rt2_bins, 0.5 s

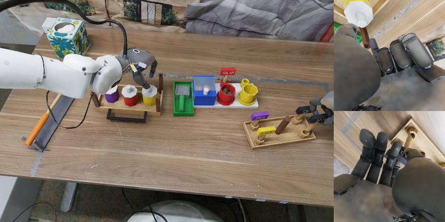R 557 -373 115, -10 39 -92, 97 26 0, 11, tips -75 152 230, -75 174 228, -92 134 186, -105 129 162, -108 128 139. L 638 177 122, 9 5 -99, 99 -4 9, 31, tips -72 140 219, -71 183 220, -36 153 135, -15 153 131, 1 157 123. Camera 98 48 786, 54 7 -84, 12 -99 0

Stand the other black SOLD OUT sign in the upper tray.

0 127 129 121 129 129 122 255 128 128 128 128 128 128 128 128 128 128 128 128 128 128 128 128 128 128 128 128 128 166 128 128 128 128 128 128 128 128 128 128 128 128 128 128 128
